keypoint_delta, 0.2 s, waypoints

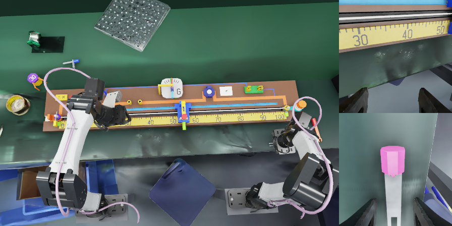R 472 1068 160, 10 99 2, 10 0 -99, 35. L -180 913 230, 44 90 3, 90 -44 2, 46. Camera 1084, 0 96 27, 100 0 0

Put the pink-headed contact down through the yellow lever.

R501500501502500494501500503 L500500500504497500496501500
